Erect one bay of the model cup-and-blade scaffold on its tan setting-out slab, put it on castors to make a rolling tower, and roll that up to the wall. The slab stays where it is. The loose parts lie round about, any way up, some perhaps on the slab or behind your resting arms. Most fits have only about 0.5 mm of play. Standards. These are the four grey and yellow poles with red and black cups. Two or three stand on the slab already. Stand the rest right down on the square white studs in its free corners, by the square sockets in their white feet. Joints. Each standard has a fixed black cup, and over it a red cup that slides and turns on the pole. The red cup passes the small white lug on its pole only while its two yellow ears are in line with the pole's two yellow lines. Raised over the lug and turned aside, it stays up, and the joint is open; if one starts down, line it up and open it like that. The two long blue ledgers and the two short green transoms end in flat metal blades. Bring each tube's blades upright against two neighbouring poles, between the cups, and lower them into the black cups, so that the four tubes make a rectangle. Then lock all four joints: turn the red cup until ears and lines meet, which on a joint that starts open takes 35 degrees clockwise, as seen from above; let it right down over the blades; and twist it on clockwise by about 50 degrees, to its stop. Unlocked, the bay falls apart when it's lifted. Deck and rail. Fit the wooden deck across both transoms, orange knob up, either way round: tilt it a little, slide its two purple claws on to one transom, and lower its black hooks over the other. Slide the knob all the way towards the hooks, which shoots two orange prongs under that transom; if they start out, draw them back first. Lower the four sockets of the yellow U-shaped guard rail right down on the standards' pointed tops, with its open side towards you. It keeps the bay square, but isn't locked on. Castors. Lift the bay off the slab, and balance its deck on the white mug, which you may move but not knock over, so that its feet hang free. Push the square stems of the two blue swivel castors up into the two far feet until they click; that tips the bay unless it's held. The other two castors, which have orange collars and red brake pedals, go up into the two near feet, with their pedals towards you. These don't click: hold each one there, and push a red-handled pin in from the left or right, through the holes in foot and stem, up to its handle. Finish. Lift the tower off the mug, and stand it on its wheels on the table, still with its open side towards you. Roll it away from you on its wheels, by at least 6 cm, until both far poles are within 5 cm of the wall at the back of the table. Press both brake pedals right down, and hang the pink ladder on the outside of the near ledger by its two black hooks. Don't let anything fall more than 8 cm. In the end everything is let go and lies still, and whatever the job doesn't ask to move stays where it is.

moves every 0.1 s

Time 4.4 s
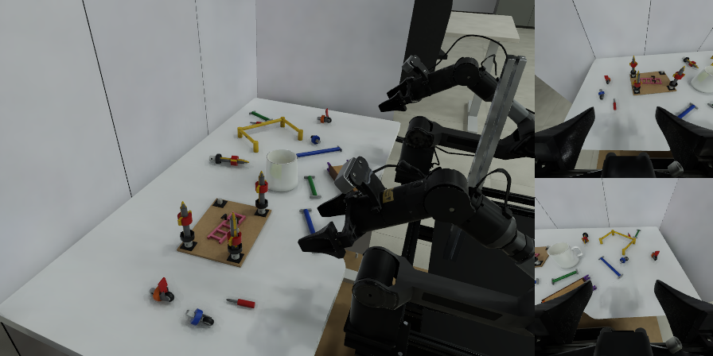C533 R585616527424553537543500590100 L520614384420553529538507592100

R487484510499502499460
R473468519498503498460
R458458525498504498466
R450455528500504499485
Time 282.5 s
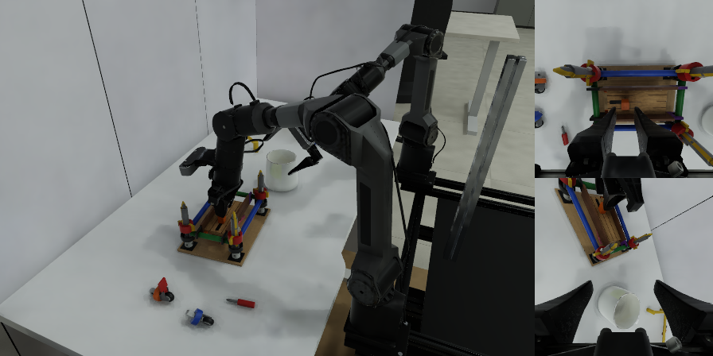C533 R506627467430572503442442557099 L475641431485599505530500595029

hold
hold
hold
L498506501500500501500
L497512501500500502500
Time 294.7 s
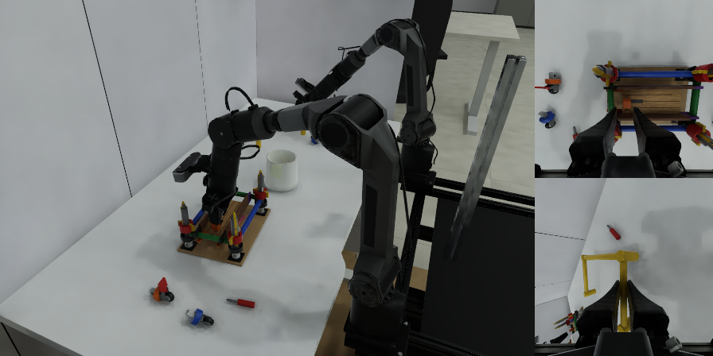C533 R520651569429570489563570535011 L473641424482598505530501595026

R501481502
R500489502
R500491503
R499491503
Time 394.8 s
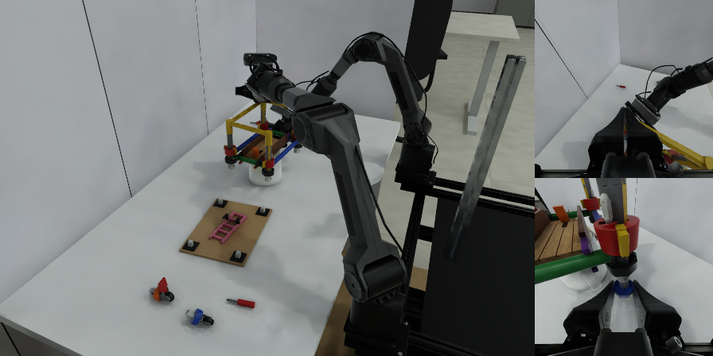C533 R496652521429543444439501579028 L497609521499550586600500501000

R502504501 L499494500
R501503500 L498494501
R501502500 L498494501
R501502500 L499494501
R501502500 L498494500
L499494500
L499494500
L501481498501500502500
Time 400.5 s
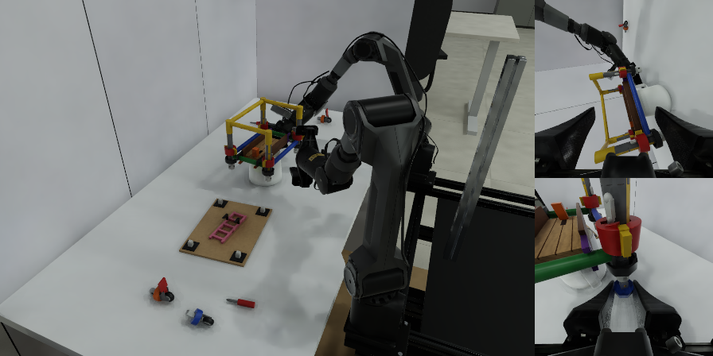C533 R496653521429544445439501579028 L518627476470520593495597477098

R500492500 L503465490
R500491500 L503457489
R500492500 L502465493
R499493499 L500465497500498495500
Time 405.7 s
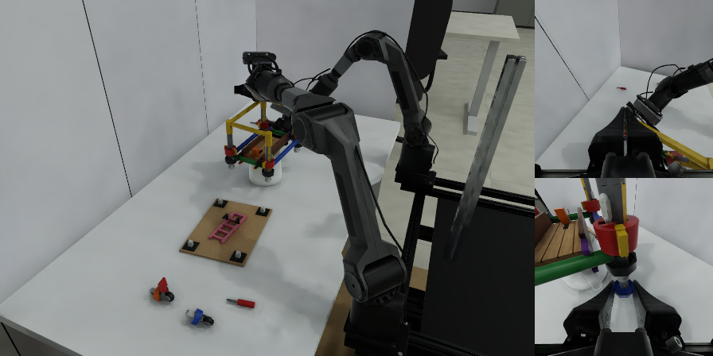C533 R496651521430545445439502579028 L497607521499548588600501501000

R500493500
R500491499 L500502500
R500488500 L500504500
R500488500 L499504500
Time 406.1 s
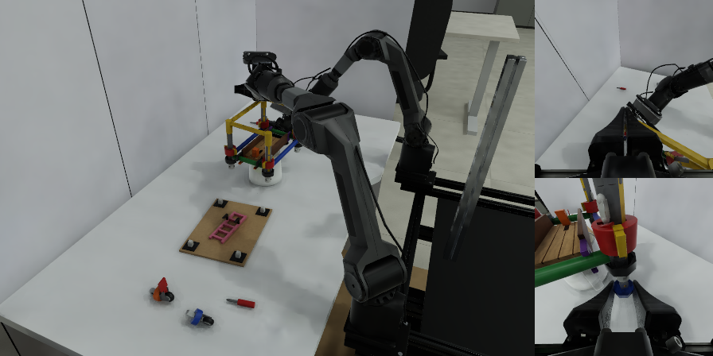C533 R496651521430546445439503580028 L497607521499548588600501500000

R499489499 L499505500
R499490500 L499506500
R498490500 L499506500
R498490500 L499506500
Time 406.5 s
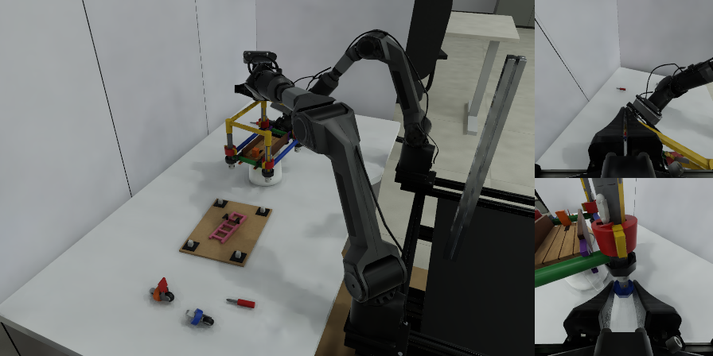C533 R497650521430546445439503580028 L497607521499548588600501500000

R498491500 L499504500
R498493500 L499502499
R498494499 L499503500
R498494499 L499503500
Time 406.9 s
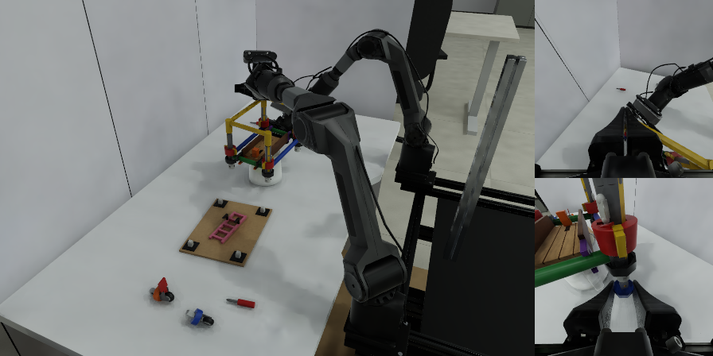C533 R497650521430546445439502580028 L497606521499547588600501500000

R498495499 L499503500
R499495499 L499503500
R499495499 L499504500
R499495499 L499504500
R499496499 L499504500
R499496499 L499504500
R499497499 L499504500
R499497499 L499503500
R499497499 L499503500
R499497499 L499503500
R499497499 L500503500
R499498499 L500503500
R500498499 L500503500
L500503500
L500503500
L500503500
L500503500
L500502500
R500503499 L500502500
R500506499 L500502500
R500509500 L500503500
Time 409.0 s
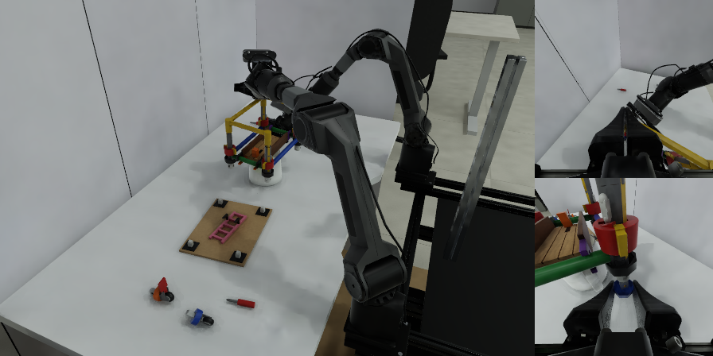C533 R496649521429545446439501579028 L497606521499547588600501501000

R500512499 L501503500
R501514499 L501503500
R501517500 L501503500
R502518500 L501502500
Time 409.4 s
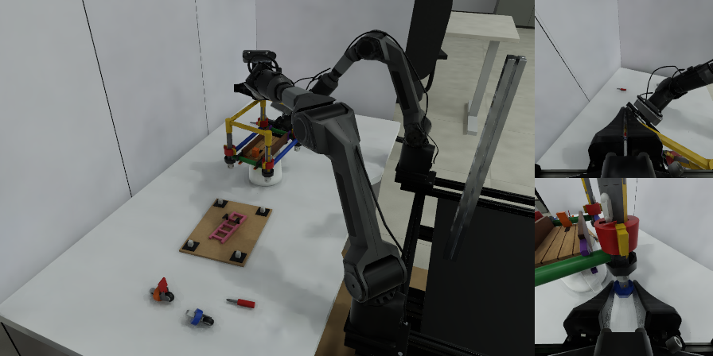C533 R496650521429543445439500579028 L497606521499547588600501501000

R502516500500500497490
R503515501500500496490
R503515501500500496490
R503515501500500496490
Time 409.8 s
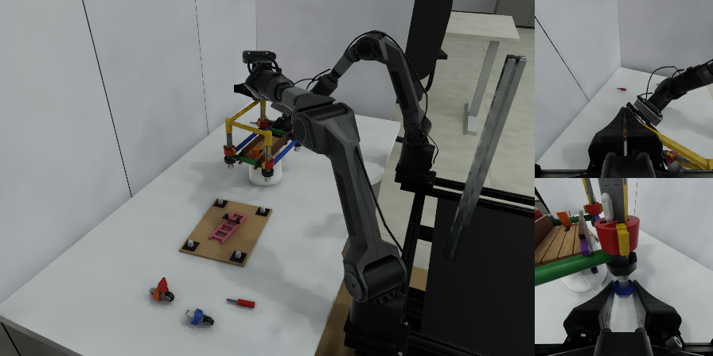C533 R495650521429543444439500579028 L497607521499548588600501501000

R503515501500500496490
R503513502500501496490
R502510502501501497490 L500497500
R502509502 L499496500
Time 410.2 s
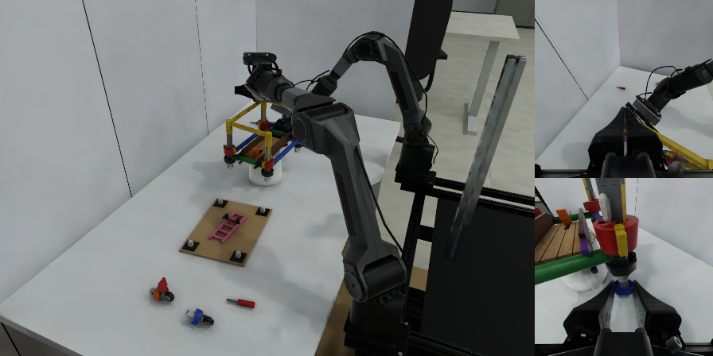C533 R496651520429543444438501579028 L497608521500549587600500500000

R502508502 L499496500
R501507502 L499496500
R501506502 L499496500
R501505502 L499495500
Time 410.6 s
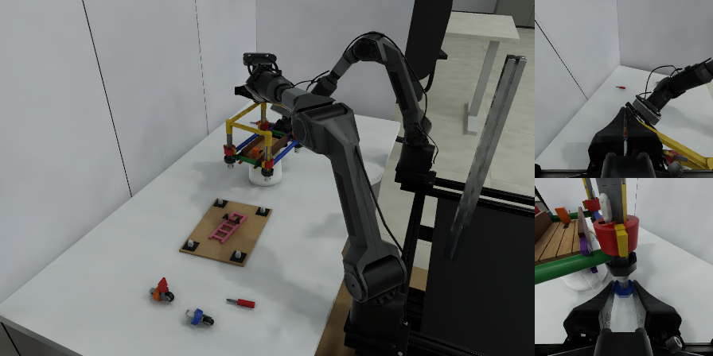C533 R496652520429543444439501579028 L497608521500549587600501500000

R501505502 L499495500
R501504501 L499495500
R501503501 L499495500
R501503500 L499495500
R501502500 L499495500
R501502500 L499495500
R501502500 L499495500
R501502500 L500496500
L499496500
L499496500
L499496500
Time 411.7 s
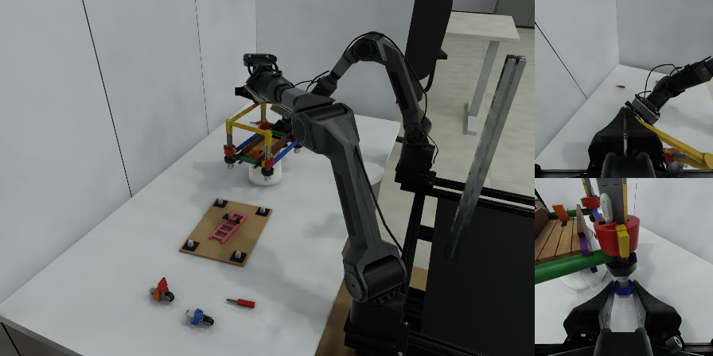C533 R496653521429544445439501579028 L497609521500550587600500499000

L499496500
L499496500
L499496500
L499497500
L499497500
L499497500
R500503499 L499497500
R499505498 L499497500
R498505497 L499497500
R496504496 L499497500
R497502496 L499497500
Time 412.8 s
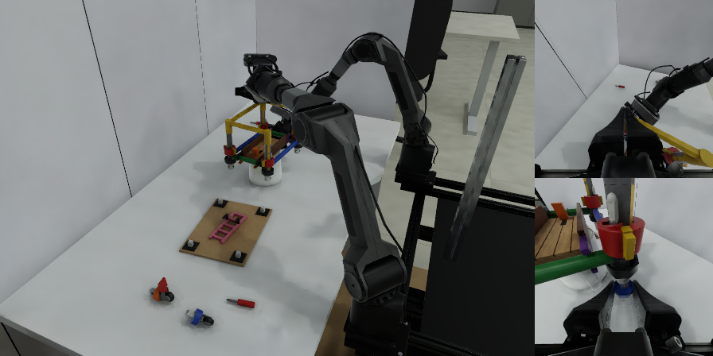C533 R495653520429544445439501579028 L497609521500550587600500499000

R498502498 L499498500
R498503500 L499498500
R499503500 L499498500
R499503500 L499498500
R499502500 L500498500
R499502501 L500498500
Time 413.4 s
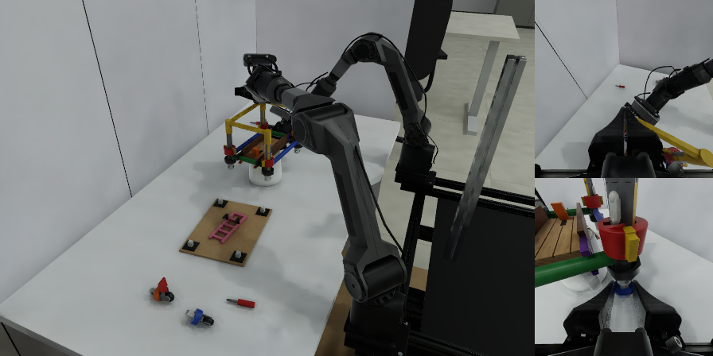C533 R495653519429544444439501579028 L497609521500550587600500499000

R499502501
hold
hold
hold
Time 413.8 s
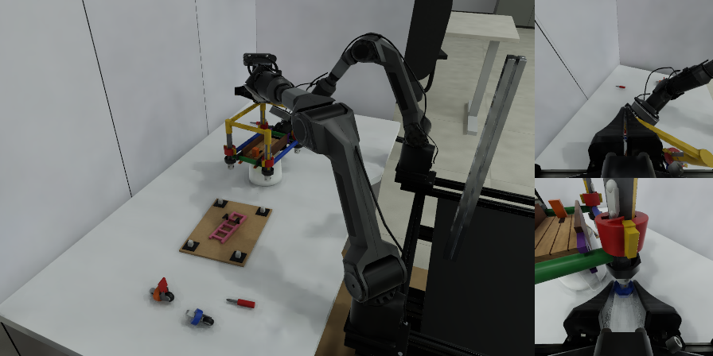C533 R495654520429544445439502579028 L497608521500550587600501500000

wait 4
R500497500
R501495500
R501493500
R501491499
R501492499
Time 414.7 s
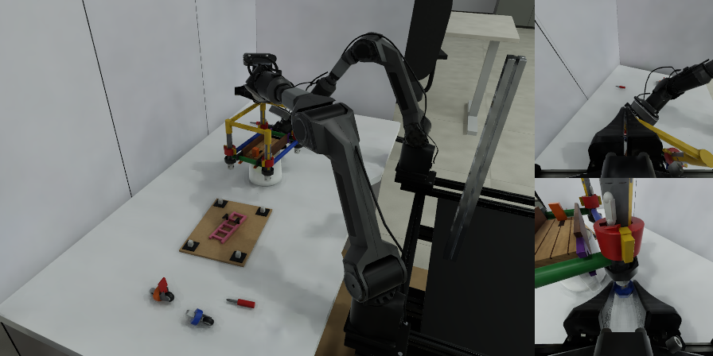C533 R495653520429544445439502580028 L497608521500549587600501500000

R501494499
R501495500
R501496500
R501496500
R501496500
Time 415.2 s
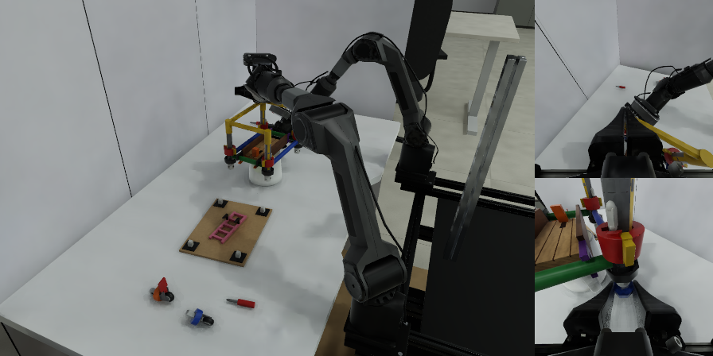C533 R495652520429544445439502579028 L497608521500549587600501500000

R501496500
R500498500
hold
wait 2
R500497500
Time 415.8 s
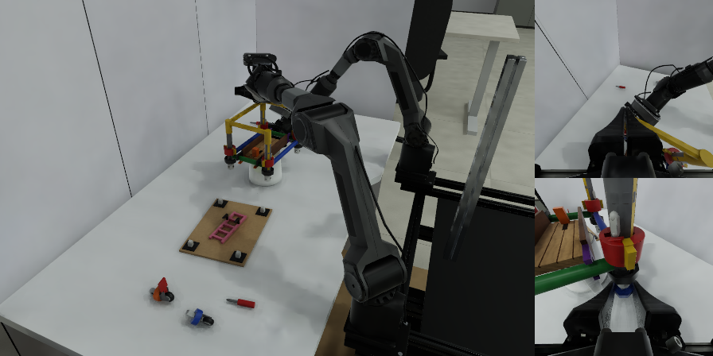C533 R495652520429544445439501579028 L497608521500549587600501500000

R500494500
R500494500
R500493500 L500502501
R500490499 L500504501
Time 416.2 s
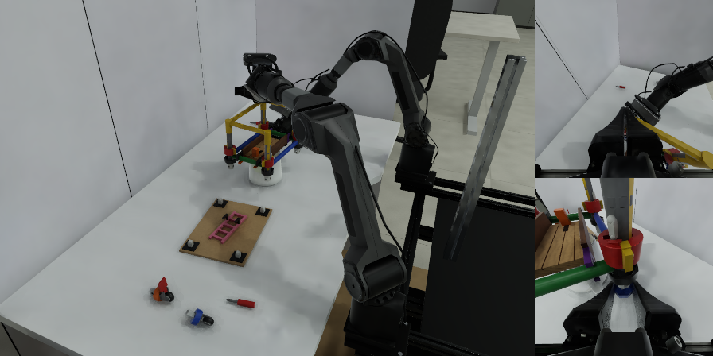C533 R495651520430545445439502579028 L497608521500549587600500500000

R499491499 L500504500
R499493499 L500504500
R499494499 L500503500
R499495499
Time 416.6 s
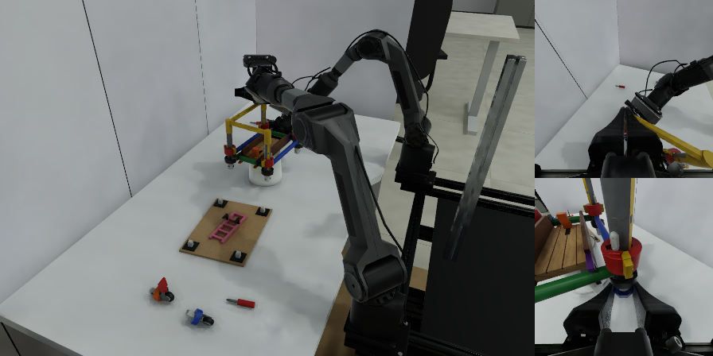C533 R495649520429545445439501579028 L497609521500549587600500500000

R499496499
R499499499 L500499500
R499501499 L500496500
L500496500
L500497500
L500496500
L500496500
L500497500
L500497500
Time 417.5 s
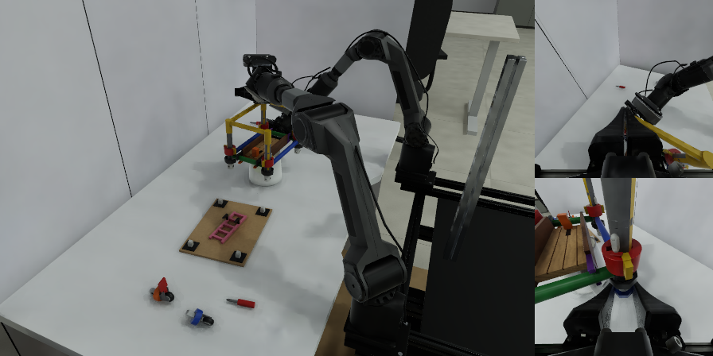C533 R495649520429545445439501579028 L497609521500549587600500500000

L500498500
hold
hold
hold
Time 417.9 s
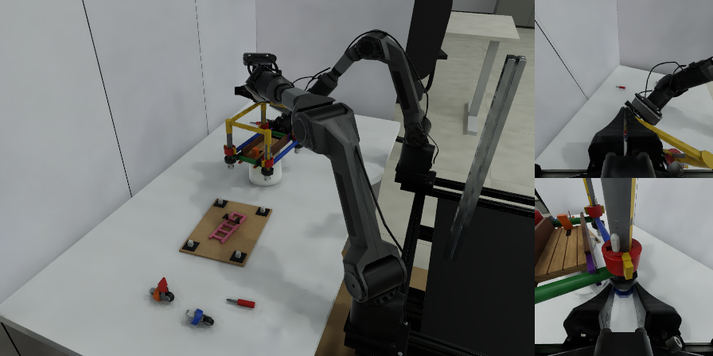C533 R495649520429544445439501579028 L497608521500549587600501500000

hold
R500500500500500500521 L499486497500499500500
R500500500500500500521 L498471493501498500500
R500500500500500500513 L498475493
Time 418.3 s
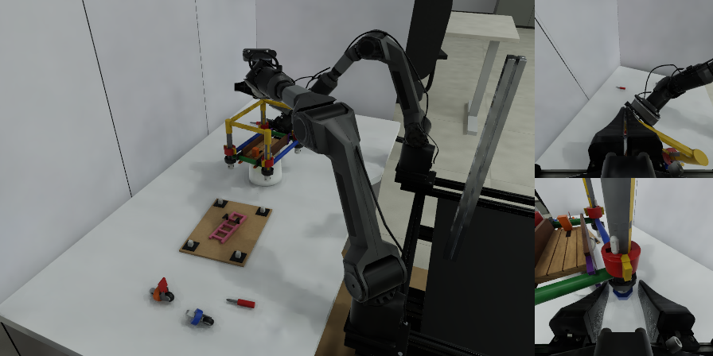C533 R495649520429544445439501579046 L497604520499549587600500501000

L496480481501495499500
L493487469501492498500
L490491460502489497500
L489494471502491498500
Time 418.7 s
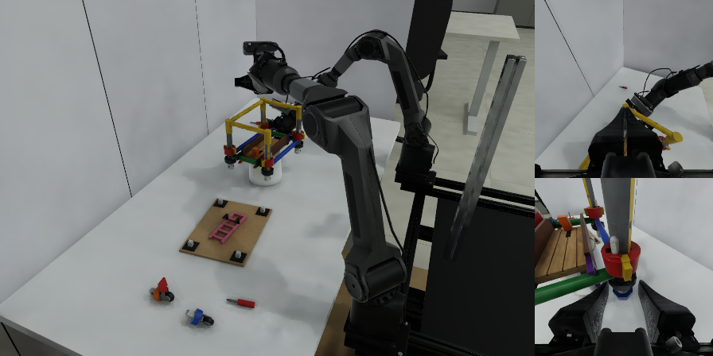C533 R495649520429544445439501579047 L497598510494549587600499507000

R505499503 L488493471503491498500
R509496507 L489493467503490497500
R513494510 L489492461503489497500
R512495509 L490493472503491497500
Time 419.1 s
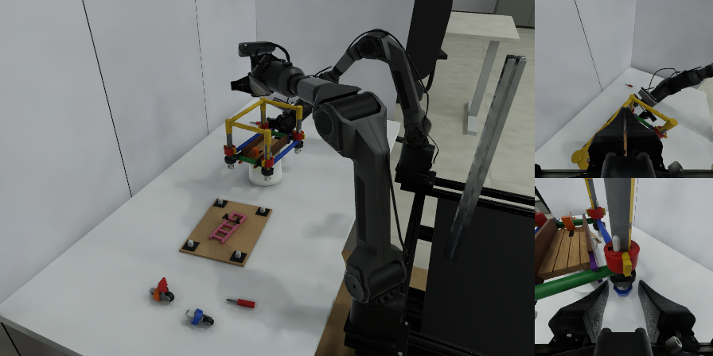C533 R496648521429544444438501579047 L494595499487547587599497517000

R513494510 L490493471503491497500
R516492511 L490495466502490496500
R518491512 L489495460502488496500
R515493510 L490496470502490497500
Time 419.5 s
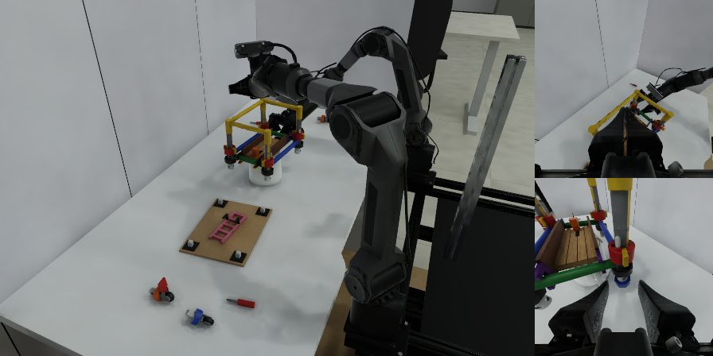C533 R500646524429543444438500579047 L493592490481546587597494524000

R510496505 L489498469500490497500
R506498502 L489501465498490497500
R504499501 L488502458497488496500
R504499502 L491503468497491496500
